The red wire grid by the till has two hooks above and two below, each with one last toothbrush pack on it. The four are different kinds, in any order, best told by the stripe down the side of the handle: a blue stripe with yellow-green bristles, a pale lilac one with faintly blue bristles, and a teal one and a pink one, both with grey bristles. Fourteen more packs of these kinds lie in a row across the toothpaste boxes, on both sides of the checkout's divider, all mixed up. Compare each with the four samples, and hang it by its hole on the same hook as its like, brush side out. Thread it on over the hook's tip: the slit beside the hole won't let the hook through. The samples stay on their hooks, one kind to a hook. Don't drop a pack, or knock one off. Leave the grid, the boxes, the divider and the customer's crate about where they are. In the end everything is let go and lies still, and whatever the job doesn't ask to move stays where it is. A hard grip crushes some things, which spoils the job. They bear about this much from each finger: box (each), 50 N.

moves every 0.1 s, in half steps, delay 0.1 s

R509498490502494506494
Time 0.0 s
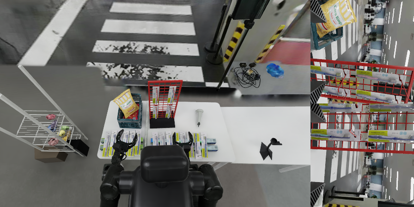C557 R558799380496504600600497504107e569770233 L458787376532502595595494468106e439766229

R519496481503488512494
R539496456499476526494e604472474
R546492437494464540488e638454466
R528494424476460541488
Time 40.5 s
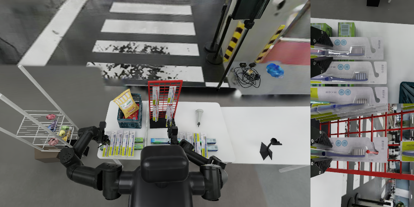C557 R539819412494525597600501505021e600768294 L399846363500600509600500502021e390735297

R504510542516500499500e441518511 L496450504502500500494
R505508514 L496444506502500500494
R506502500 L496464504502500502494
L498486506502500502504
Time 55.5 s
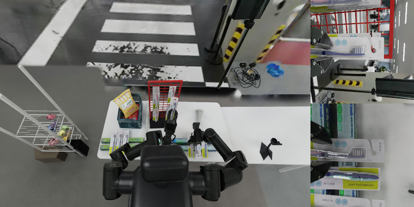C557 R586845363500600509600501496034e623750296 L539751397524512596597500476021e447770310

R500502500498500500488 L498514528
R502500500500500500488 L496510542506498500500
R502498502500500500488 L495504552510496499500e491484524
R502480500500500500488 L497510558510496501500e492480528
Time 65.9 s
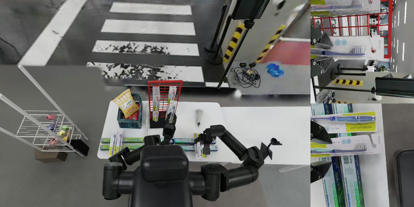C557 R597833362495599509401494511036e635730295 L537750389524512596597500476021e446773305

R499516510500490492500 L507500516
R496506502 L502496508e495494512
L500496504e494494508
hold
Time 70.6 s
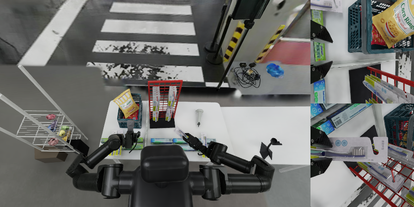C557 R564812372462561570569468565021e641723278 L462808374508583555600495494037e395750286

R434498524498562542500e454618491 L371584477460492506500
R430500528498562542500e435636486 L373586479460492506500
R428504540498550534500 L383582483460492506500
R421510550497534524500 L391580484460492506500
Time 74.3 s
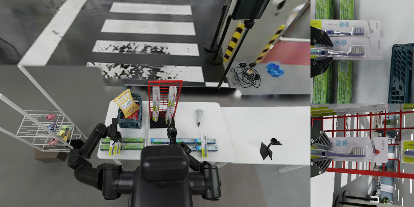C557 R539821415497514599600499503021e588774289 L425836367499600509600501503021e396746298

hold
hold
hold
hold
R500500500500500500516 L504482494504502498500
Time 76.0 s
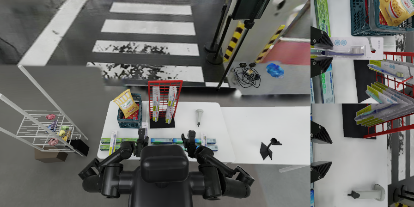C557 R574827377499569572600504497036e629749273 L488811367510575566599497489021e410765283

R631508453450504499500 L653498515532510496500e607558494
R634508464450504497500 L651506525534512496500e606548496
R634512466448504497500 L649510529532512496500
R622516477450506499500 L626520545530510498500
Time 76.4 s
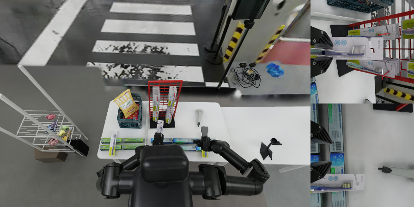C557 R598831365500592540600503494036e638733278 L518809373517555582598497481021e431776283

R611520484452508499500 L613522563530508496500
R566518496466506500500 L563526560522504499500
R534512508480504501500 L527524546512504503500
R508506506492502502500 L503514526506502502500
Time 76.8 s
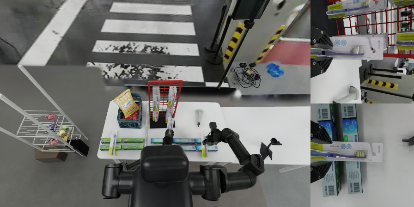C557 R617835361501599511600500490036e634735289 L537812384523538590597498476021e445778288

R502502504 L499504510
hold
hold
hold
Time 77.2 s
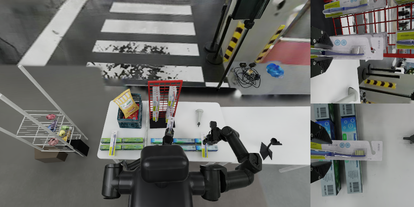C557 R617836362501600509599500489036e633737291 L537813386523537590597499476021e446778289

R500520500 L500506508
R502540504 L501508514
R500544502 L499508518
R500536502 L497508520
R500522502500500500494 L497510522
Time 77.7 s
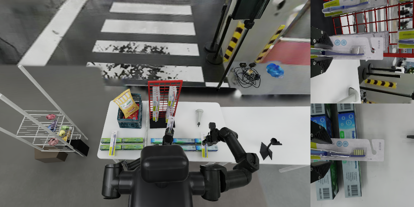C557 R617843362501600509599500490036e631740293 L538815388523537590597499475021e446778290

R498514502500500500494 L497508522e501492524
R500504504500500500488 L496508528502500498500e498492528
R500502502500500500488 L496510534506502498500
R500498500500500500488 L495518548518506497500
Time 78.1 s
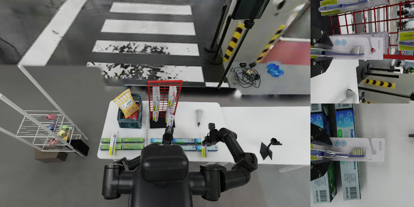C557 R617845362501600509599500489027e630741293 L538816393524535590597498475021e447777294

R498498500500500500488 L498518562530510494500
R500482500500500500488 L497520554530510494500
R500466500500500500489 L496518542528508494500
R504450500500500500494 L497514522516504497500
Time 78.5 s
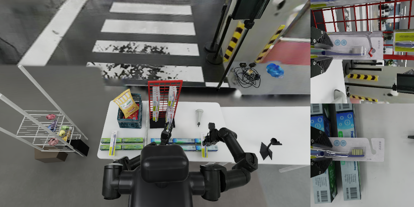C557 R617843362501600508599500489021e631740293 L538818403532515593595498468021e451776297

R504446500500500500494 L496512508
R504466502500498500494 Le497494516
R502488504502498500504 Le495494514
hold
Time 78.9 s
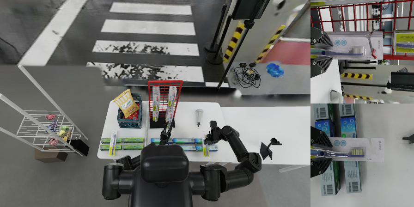C557 R617836362500600508599501490021e633737292 L538819405533511594594499467021e455776298

L496502502
L496504500
hold
hold
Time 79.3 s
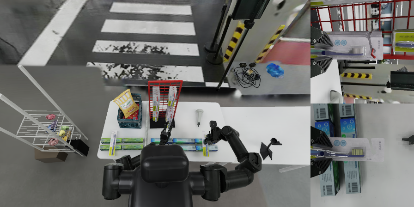C557 R617836362500600509599501490021e633737292 L538819405533511594594499467021e454776299

hold
hold
hold
R498486496 L500498500500500500517
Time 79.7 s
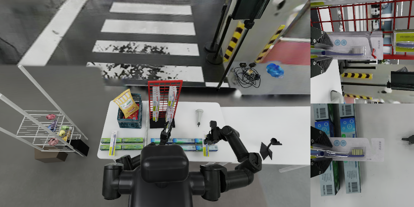C557 R617835362500600509599501490021e633737292 L538820405533511594594499467021e454775299

R494474492 L500498498500500500517
R473454488 L497500486496500502514
R449440485 L492502473492498502506
R416440489510498499500 L457504449478496503500
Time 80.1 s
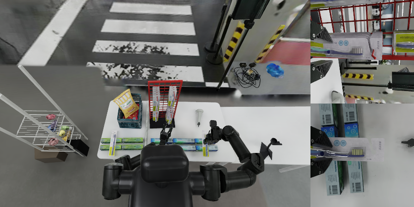C557 R613828360500600509599500489021e635734289 L537820404532513594595500468036e450775298

R398446492520496499500 L426508430466494504500e385492471
R381460487524494501500 L394500430464492504500
R380466491526494499500 L385496437464494504500
R374474493528494500500 L371498448464494504500
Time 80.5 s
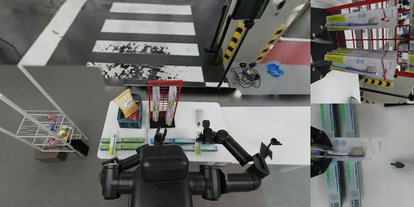C557 R594818360502597524600501490021e637732284 L519823391526537589596496473037e430773293

R372476499530494502500 L366498456466492504500
R368482498530494502500 L364500462466492506500e404448468
R368486502530494502500 L364502464466492506500e412440469
R366490502532492504500 L359500470468492506500
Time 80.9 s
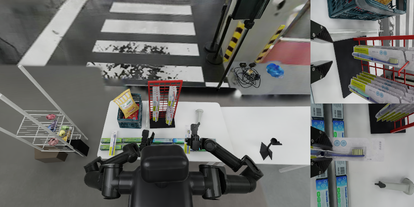C557 R570813362503589546600500493021e632742281 L492826382520561577598493480037e408762289

R369490507532494502500 L356504470468492506500
R369494509530494502500e412596491 L355506474466492506500
R367496512532494502500 L355508476465492508500
R375502517534494502500 L357506482465492508500
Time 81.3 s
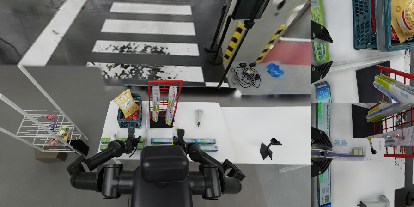C557 R545810367501574567600501497021e617760280 L463828374513580558599492488037e393747286

R375508519532494502500 L353508482465490508500e466438500
R380512529532494500500 L351510485465490510500e480454505
R381512541536494500500e402546498 L353514482463490508500
R405518551532494500500e416534505 L361518486461490508500
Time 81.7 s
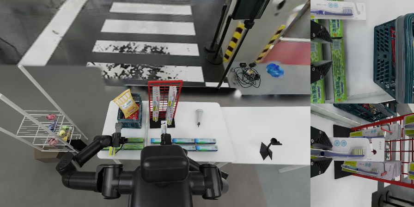C557 R522809374499553585600501501021e600772280 L435832368506594535600495495037e387735287

R427526552524496499500 L366520490461490508500
R463520548516498497500 L418520499472492504500
R482514537510498499500 L456516503480492503500
R497506520 L490510501490496501500
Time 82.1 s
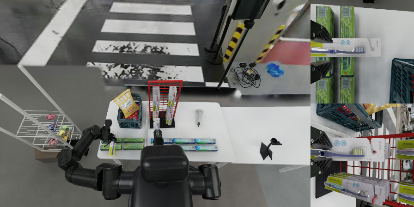C557 R510813384496539592600501504021e587776282 L412836365500599512600500502037e389735294

R498502506 L498502504
R496498500 L504500500
R496498500 L504502500
R496498500
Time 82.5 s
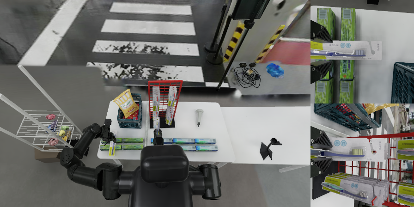C557 R510813385496538592600500504021e587776282 L411837365499600509600500503037e390737297

hold
hold
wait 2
R500504508 L502514500
R501506516 L502528502
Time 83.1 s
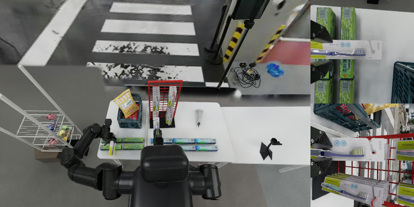C557 R509813385496538593600500504021e586776283 L412837365499600509600500503037e391737297

R501508518 L502534500
R501508518 L500534498
R501510518 L500528500
R501508518 L500524498
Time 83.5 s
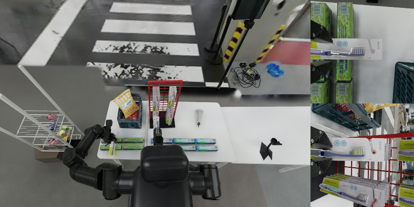C557 R509815388496538593600500504021e585776284 L412843366499600509600500503037e392740298

R501510522 L500516500500500500494
R499510526502498500500 L500510500500500500494
R501512544514496501500 L500506500500500500488
R503512558526492503500 L498502500500500500488
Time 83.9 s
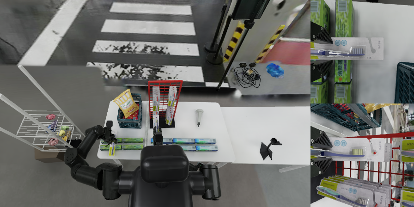C557 R509817394495535593600501505021e583776287 L412846366500600509600500503032e393741298

R504518566530490502500 L498500500500500500488
R504518572532490500500 L500498500500500500488
R502516562530490500500 L498482500500500500488
R505514550528492502500 L498464500500500500489
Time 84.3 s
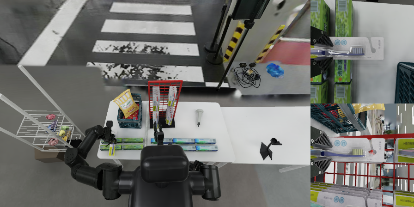C557 R508818407486513598599501513021e577776291 L412846366500600509600500503021e393741298

R506512528514496501500 L498450504502500500494
R507510512e491492524 L498444504502500500494
R504502504e505494514 L498464504500500500494
L498486504500500500504
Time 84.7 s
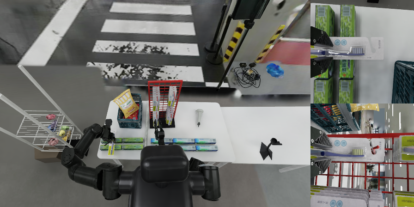C557 R509820412484504599599501516021e570775296 L412837365500600509600500503021e391738297

L500496502
hold
hold
hold
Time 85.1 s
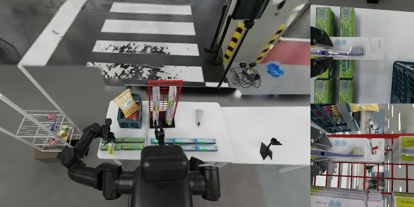C557 R509819412484504599599500516021e570775297 L412837366500600509600500503021e390737297

R502502498500500500516 L504482498506500500500
R500500498500500500516 L508466494512502501500
R503500490500502500514 L531438492524504499500
R503500484500502500506 L557416491532504498500
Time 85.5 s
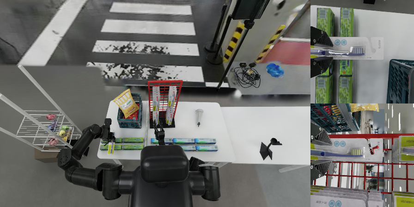C557 R509819412484504599599501516032e571775296 L414831366500599516600499503021e387732293

R514500467 L585406491538506498500
R529498456500502498500e549502481 L601410492540508500500
R551498449e568500474 L613416492538508498500
R561492447502502500500 L616420497538508498500
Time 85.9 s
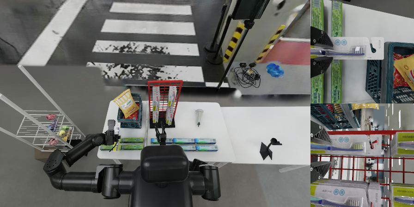C557 R514819405486504599599500514036e578775293 L430812368501590543600498501021e381718283

R579492452 L618422501538506498500
R583490459500504502500 L624426501536506496500
R590488467500506500500 L628428505536506494500
R590486469502506500500 L628428509536506494500
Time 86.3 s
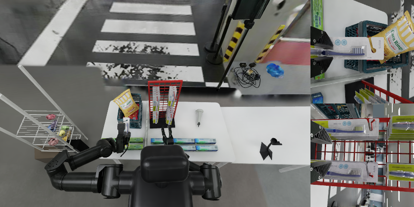C557 R530817397488503599599500512036e593773286 L452795370502574567600499497021e382723282

R592488471 L628428511536506494500
R594490473500504500500 L629426515536506494500e581642515
R593488477500506500500 L629430517534506496500e599638522
R591486479e546476465 L627432517534506496500
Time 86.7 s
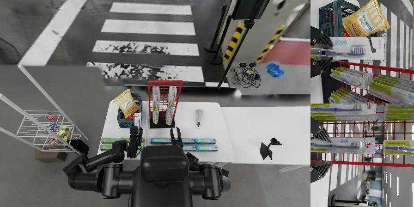C557 R548815391491502600600500509036e606769280 L476780374506553585600499494021e395748286

R593486481502504500500e544476464 L627432519534506496500
R599488482502506500500 L627436519532504496500
R597488484502506500500 L629438521530504498500e631572530
R595488485500506500500 L631440524528506498500e633558524
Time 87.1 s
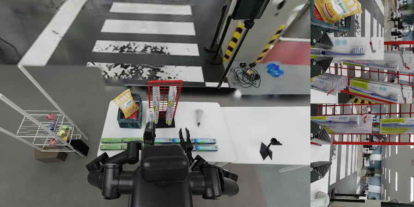C557 R567812388495501600600500505036e615763275 L501766379508529595600500492021e417767293

R591488485500506500500 L629444525524506497500
R589486487 L627444529522504499500
R577490488502504500500 L620448535514504499500e626508539
R567494492e515486483 L614456539e626498533
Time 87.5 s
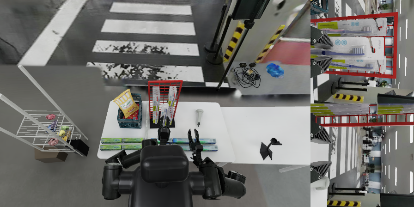C557 R586810385498501600600500502036e622757272 L526754385511513599599500489021e442774300

R540496494500504500500 L572476536
R532496496 L538486534
R512498499 L513498521
R504498500 L506498506
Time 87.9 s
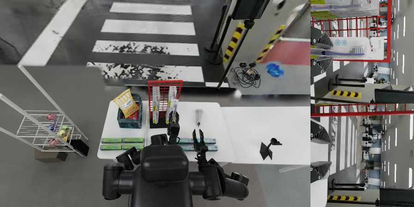C557 R593809384500501600600500500036e624755270 L539750392512512599599500488021e457773305

hold
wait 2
L500502508
L499508516
L497512520
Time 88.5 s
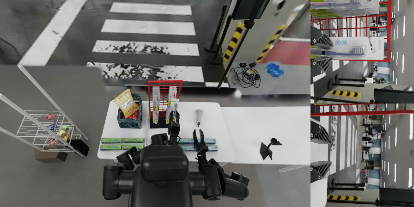C557 R594809384501501600600500499036e624755270 L540750393512512599599499488021e458773306

L495512520
L495512520
L495510522e489490521
L494510530502498502500e485486525
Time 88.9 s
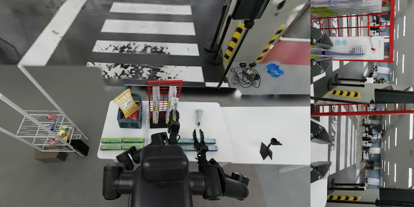C557 R594809384501500600600500499036e624755270 L540752396512512599599499488021e457772307

L496508536506498502500
L497508550512498501500
L496508562518498499500
L496510564518496501500
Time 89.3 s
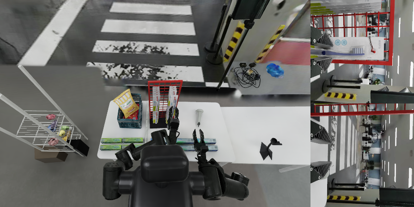C557 R594809384501500600600500499036e624755270 L540753405511505599599499489021e455770311

L497512558516496501500e496480532
L500506532508498500500e495484526
L497502512
hold
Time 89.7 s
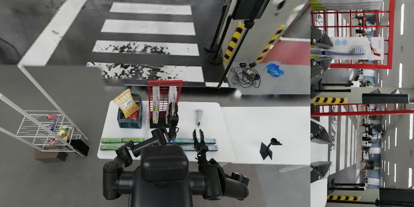C557 R594809384501500600600500499036e624755270 L539754414509497600600500491021e455767315

hold
hold
L498502500500500500517
L500502498500500500517
L501502478500500500514
